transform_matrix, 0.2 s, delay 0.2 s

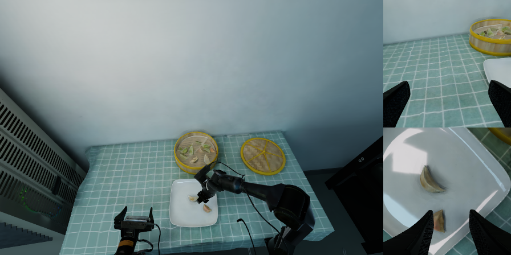R 234 -25 82, 14 16 -98, 62 -78 -4, 44. L 172 272 152, 94 -10 -34, -14 -99 -9, 99. Camera -87 51 953, 65 -4 -75, -10 -99 -3
right matrix: 0.769 0.624 0.136 0.234 0.605 -0.780 0.160 -0.025 0.206 -0.041 -0.978 0.082; gripper: 0.044
left matrix: 0.325 -0.135 0.936 0.172 -0.129 -0.987 -0.098 0.272 0.937 -0.089 -0.339 0.152; gripper: 0.099

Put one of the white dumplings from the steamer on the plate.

right matrix: 0.810 0.549 0.208 0.304 0.539 -0.835 0.107 -0.037 0.232 0.025 -0.972 0.110; gripper: 0.050
